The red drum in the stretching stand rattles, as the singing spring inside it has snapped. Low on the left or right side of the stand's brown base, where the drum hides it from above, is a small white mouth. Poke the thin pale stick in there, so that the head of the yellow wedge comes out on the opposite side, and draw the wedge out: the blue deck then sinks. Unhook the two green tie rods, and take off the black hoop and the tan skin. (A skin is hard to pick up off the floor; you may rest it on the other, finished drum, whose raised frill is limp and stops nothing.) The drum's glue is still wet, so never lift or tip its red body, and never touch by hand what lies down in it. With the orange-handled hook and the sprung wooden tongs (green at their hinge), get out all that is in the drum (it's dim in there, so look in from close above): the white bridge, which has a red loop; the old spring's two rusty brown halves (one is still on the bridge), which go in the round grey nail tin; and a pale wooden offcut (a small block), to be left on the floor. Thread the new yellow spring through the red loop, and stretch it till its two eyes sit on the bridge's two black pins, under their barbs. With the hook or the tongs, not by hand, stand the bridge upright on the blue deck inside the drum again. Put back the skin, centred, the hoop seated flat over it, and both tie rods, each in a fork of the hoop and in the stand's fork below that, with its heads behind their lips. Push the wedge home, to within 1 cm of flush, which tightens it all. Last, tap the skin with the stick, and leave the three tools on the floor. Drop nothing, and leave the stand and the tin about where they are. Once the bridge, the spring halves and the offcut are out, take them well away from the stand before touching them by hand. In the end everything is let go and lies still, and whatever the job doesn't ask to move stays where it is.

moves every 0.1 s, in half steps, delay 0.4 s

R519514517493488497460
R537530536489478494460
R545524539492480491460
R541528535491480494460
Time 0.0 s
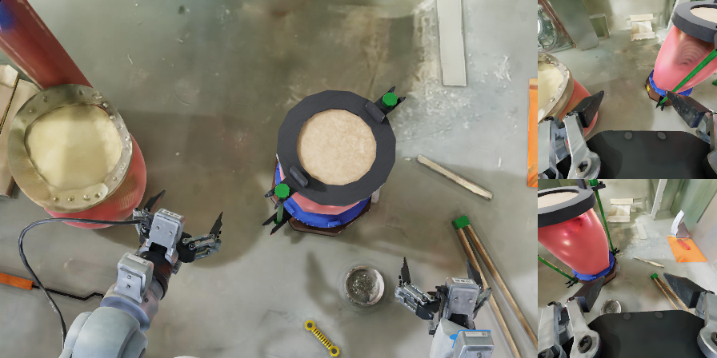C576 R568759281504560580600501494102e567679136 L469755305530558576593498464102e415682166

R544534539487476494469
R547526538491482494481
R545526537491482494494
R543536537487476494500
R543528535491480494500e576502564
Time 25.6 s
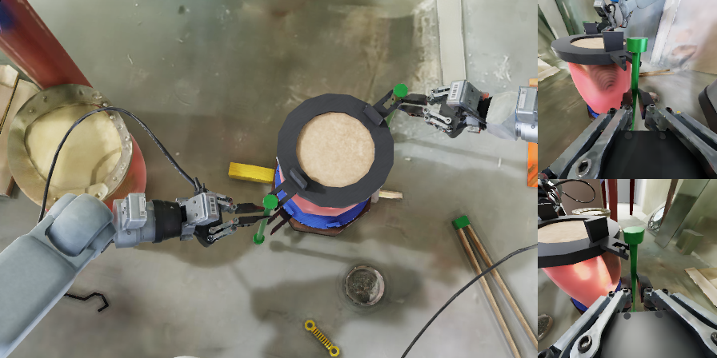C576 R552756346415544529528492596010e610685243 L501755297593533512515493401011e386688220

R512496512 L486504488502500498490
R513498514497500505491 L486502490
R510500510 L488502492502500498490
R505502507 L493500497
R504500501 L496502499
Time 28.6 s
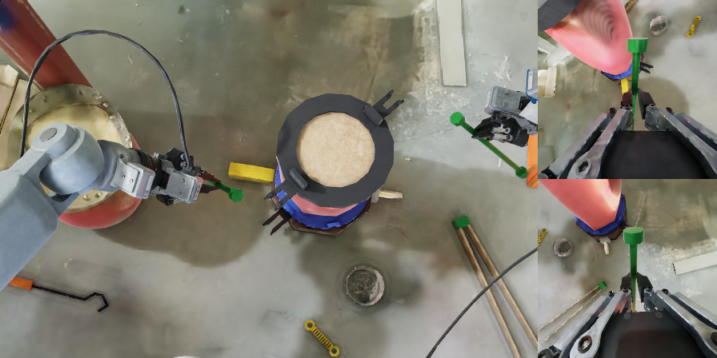C576 R592771334463593505523504597010e621668247 L479770313562578506469531410011e383683238

R513534479495496481491 L498528545507508519490
R510536478493496481491 L494530546506508521490
R522542474491496473491 L487540553507510529490
R514536477494496479491 L498528545506508521490
R512534478495496481491 L494528544506508521490
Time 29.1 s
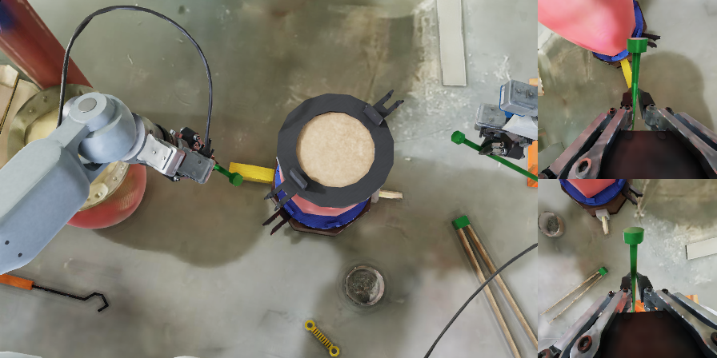C576 R597780328482598499522505598010e620668248 L477779325544589506455528415011e391689249

R521542472492496475491 L485540553507510529490
R512536476493496481491 L496528545506508521490
R516536475492496479491 L494530546506508521490
R528542473491496473491 L485540555509510529490
R514536477493496481491 L495530541506510521490
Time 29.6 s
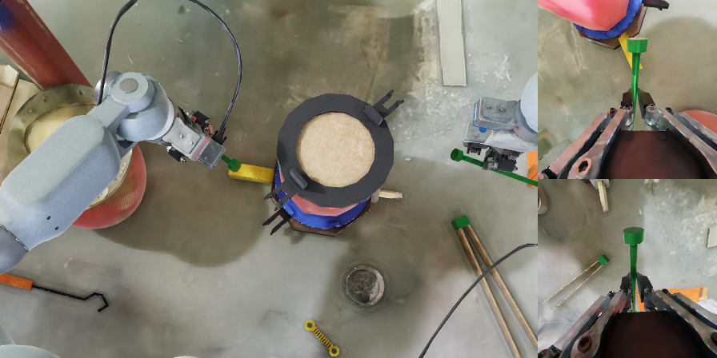C576 R602789323502600493520507598010e617670251 L474788335525597508443521421011e400692260

R516536475493498481491 L491530542506508521490
R528538475493498475491 L482538556507510529490
R514534477493496483491 L496530543506508521490
R513534481494498487491 L489532543506508523490
R522538484495498483491 L481542552507510529490
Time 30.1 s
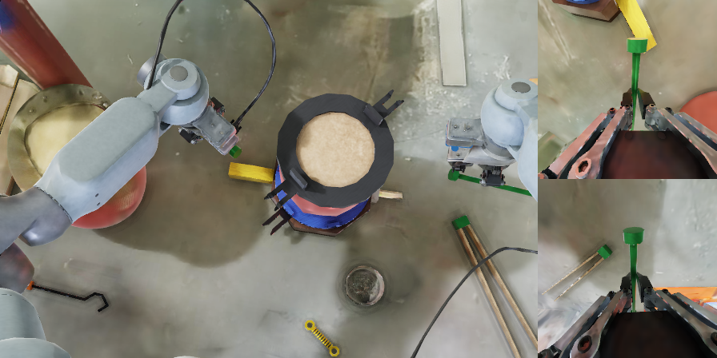C576 R606798317520597487519510598010e611674255 L472796346506599512433513427011e412695270

R511544484496498487491 L494542538505508519490
R508540488497500492491 L490538522502502510490
R512532498 L483540509
R508530499 L497538505
R506522497e484520493 L494524503
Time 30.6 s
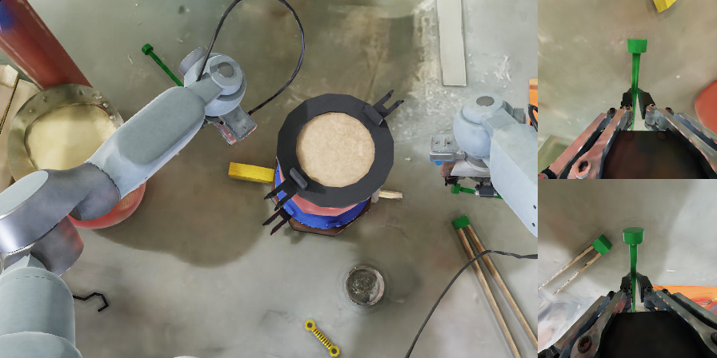C576 R609807313534592483519512598010e603679259 L471805357487597518425502433011e427695279

R504514497e492516491 L495514505
R501508496500500502517 L499504506502500502516
R500502500500498500517 L501500504502502500516
R502500502500500500514 L500500502500502500514
L498500500500500500505
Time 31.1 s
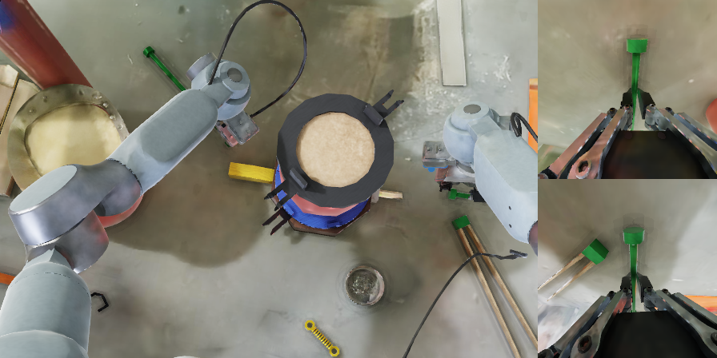C576 R610814312537591482519512597010e597684260 L469814359484597518425500433011e434696281

hold
hold
hold
R500456500 L498454502
R500410500 L500410502
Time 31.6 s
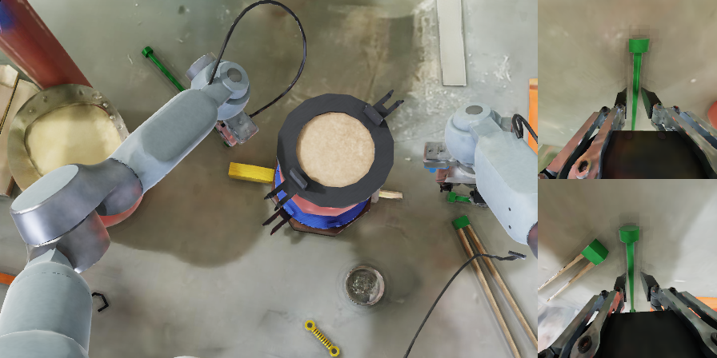C576 R611814312536591482519512597025e597684259 L469814359484597519425500434025e434696281

R501430508 L510428508
R489478508 L518472507
R491502497 L506498501
R499502496
hold
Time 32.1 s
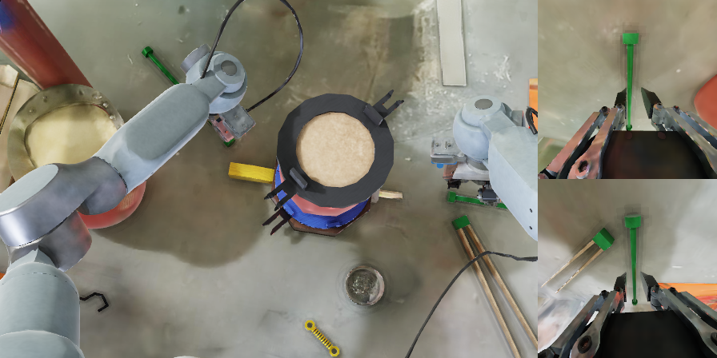C576 R612804311536591481520512597025e604680258 L467805359483597518426499433025e429695281

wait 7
R487472504508504513507
R470446512515510526507
R465430518520512533505
R452428525520512535500
R453428521520512535500
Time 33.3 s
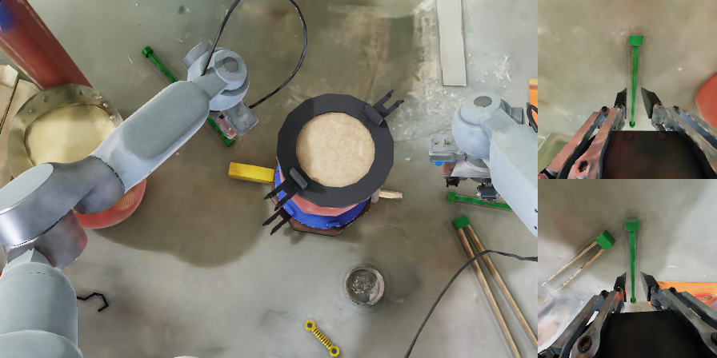C576 R610802311534592482519512597026e607678256 L469803359484597519425500434025e428694281

R453430521520510533500
R456430516520510533500
R454430516518512533500
R460430517518512533500e525494437
R459428520520512533500e521498437
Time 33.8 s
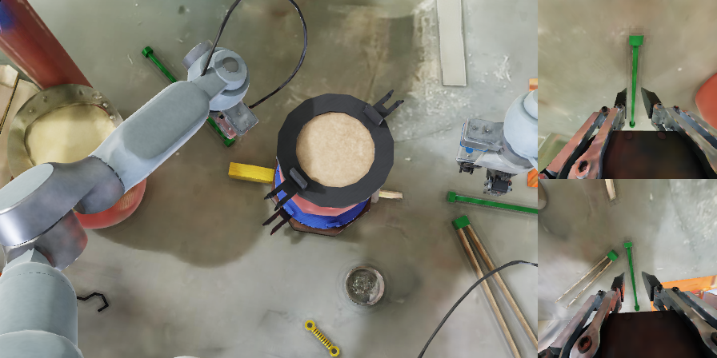C576 R601786315506600495529503596032e622671242 L469803359484597519425500434025e428694281

R460430517520512533500
R460430517520512533500
R456432518518514531500
R452432517518514531500
R441434521520514531500
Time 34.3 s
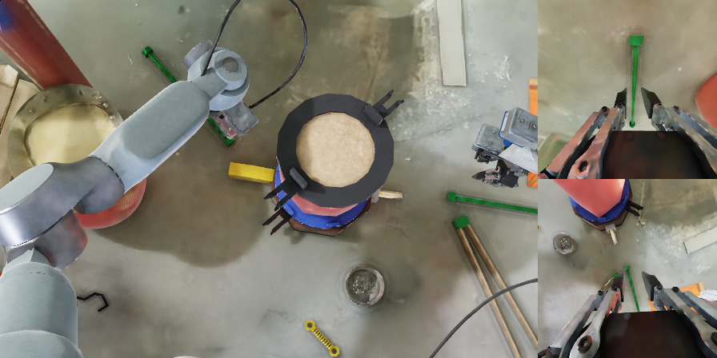C576 R590769319477597512539498592032e630668227 L469803359484597519425500434025e428694281

R437438521519516529500
R423438524519518527500
R417440525519518527500
R420450520516516523500
R428460519514514520500
